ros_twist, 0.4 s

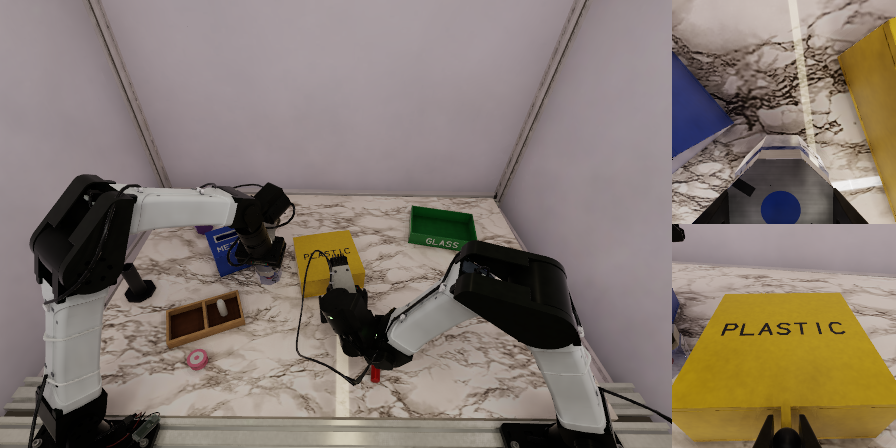R 309 -7 61, 94 20 -26, 21 -98 1, 16. L 379 166 51, 31 -4 -95, -14 -99 -1, 58. Camera -163 4 643, 76 -1 -65, 0 -100 2

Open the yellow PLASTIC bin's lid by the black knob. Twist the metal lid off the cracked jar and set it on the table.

right_twist: {linear: {x: 0.025, y: 0.005, z: 0.133}, angular: {x: 0.00, y: -0.07, z: 0.00}}
right_gripper: {position: 0.000}
left_twist: {linear: {x: 0.015, y: -0.013, z: 0.140}, angular: {x: -0.06, y: -0.06, z: 0.01}}
left_gripper: {position: 0.016}
